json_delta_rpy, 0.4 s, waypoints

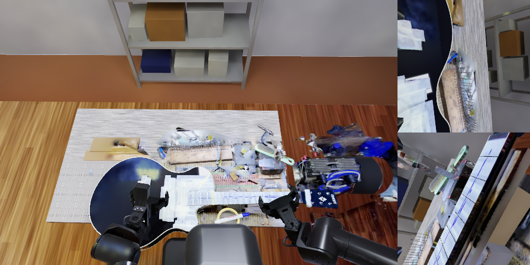R 359 -232 187, 81 12 -57, -34 89 -31, 107. L 355 235 172, 80 -9 -59, -13 -99 -1, 107. Camera 70 33 1198, 47 3 -88, 3 -100 -2

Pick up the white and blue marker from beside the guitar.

{"right": {"position": {"x": -3.5, "y": 10.4, "z": 4.5}, "rotation": {"roll": -25.6, "pitch": 0.9, "yaw": 18.5}, "grip": 0.94}}
